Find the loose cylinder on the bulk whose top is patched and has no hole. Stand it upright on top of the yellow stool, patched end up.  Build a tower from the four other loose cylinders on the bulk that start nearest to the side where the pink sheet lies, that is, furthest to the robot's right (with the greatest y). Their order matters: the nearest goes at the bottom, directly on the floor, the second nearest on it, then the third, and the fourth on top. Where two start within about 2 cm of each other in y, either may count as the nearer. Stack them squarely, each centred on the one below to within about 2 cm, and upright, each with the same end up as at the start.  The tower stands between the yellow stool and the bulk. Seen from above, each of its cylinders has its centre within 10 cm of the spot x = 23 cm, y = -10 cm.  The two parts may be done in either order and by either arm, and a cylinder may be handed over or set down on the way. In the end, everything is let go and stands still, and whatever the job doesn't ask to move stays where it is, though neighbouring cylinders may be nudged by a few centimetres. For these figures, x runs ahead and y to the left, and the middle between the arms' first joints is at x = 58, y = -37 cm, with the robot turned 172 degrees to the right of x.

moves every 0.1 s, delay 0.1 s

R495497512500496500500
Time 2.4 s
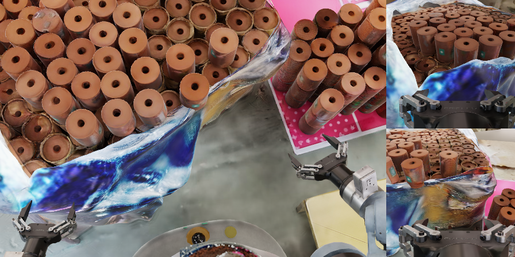C575 R573771312461561569588501548104e599729171 L413771278502559581600501496104e458732140

R489493524499492500500
R486491532500489499500e551508546
R486492533500488499500e554501551
R489496528499489499500
R489496529499489499500
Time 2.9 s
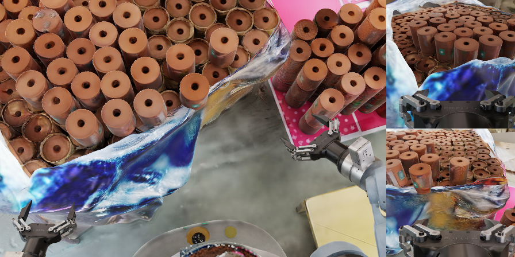C575 R566767325451562561578501562104e616731189 L413771278502559581600501496104e458732140

R488497531499488499500
R490497530499489499500e539483553
R490498530499490499500e539475554
R489500532499489498500
R490500530499490498500
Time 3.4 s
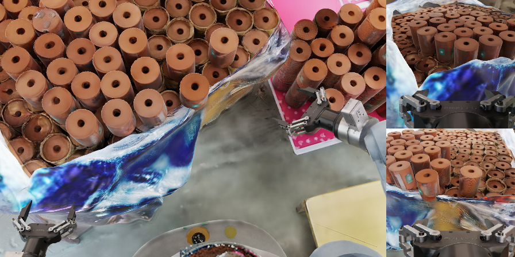C575 R558765339440563549564501577104e634726217 L413771278502559581600501496104e458732140

R490501531499489499500e521472555
R488501533499488499500e519466560
R494503532500490497500
R492503531500490498500
R489503533499489499500
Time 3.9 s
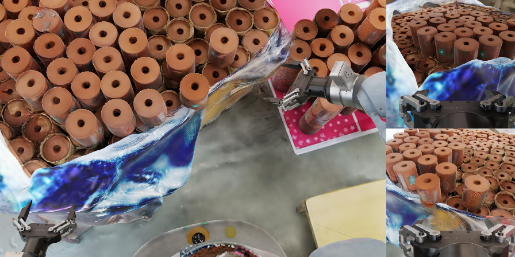C575 R551766354433565534546501589104e640715245 L413771278502559581600501496104e458732140

R491501533500490499500e487505547
R489502534500490499500e481508547
R489504535500489498500
R489502533500491499500
R490503534500491499500
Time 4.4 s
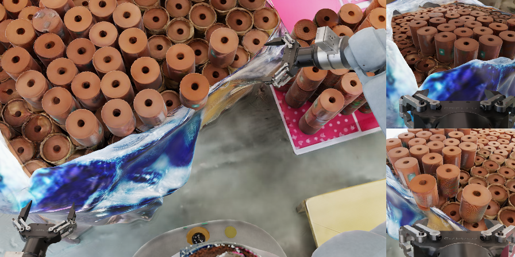C575 R544768368429568519526500597104e630719269 L413771278502559581600501496104e458732140

R490505533500490499500
R490505531499491500500
R497503520499495500500
R498503516500497499500
R497505515500497499500e488490519
